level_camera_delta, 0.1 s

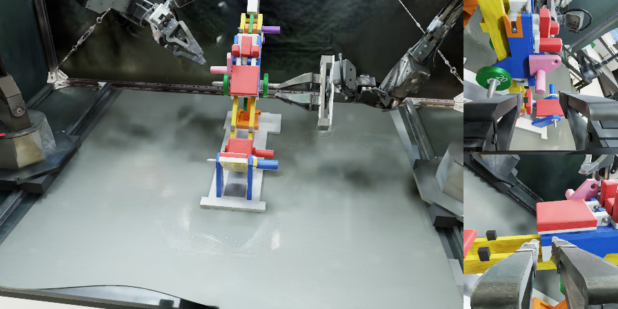R 100 412 843, -99 0 11, 8 -68 73, 9. L -69 365 922, 80 36 -48, -10 -70 -70, 39. Camera 587, 0 56 83, 100 0 0

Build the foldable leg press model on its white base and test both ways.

R508510478463495503522 L500500500500500500501
